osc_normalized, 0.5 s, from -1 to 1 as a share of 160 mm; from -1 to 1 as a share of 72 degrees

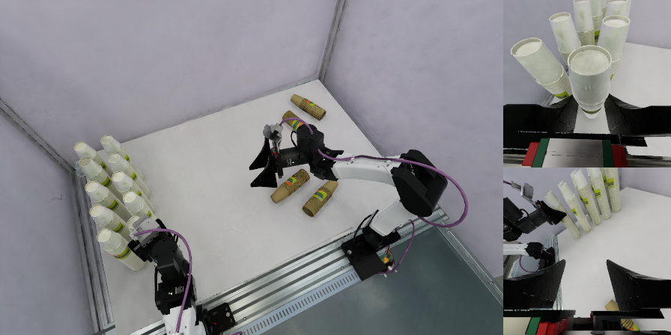R 308 -12 213, 30 94 -13, 84 -33 -43, 85. L 278 347 189, 91 38 -16, 38 -92 -3, 46. Camera -98 181 1002, 47 -22 -86, -43 -90 0

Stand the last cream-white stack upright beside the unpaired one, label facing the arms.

[0.004, -0.004, 0.005, 0.000, -0.003, 0.000, -1.00, 0.002, 0.005, -0.069, 0.003, 0.004, 0.001, -0.43]
